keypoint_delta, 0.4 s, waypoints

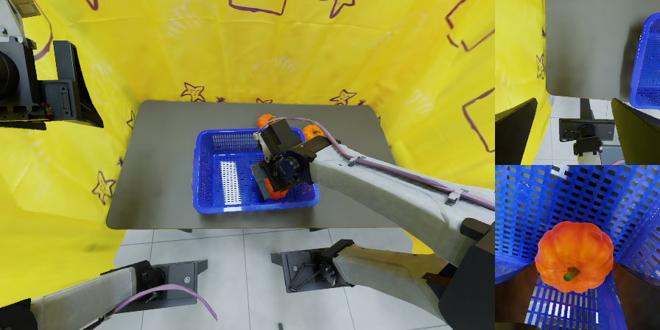R 116 531 178, -10 97 23, 90 -1 43, 87. L -286 247 193, -6 86 50, 99 1 10, 87. Camera 564, 4 90 43, 100 -5 0

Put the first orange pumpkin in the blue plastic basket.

R501409512496499496504501500 L500500500500500500500500500
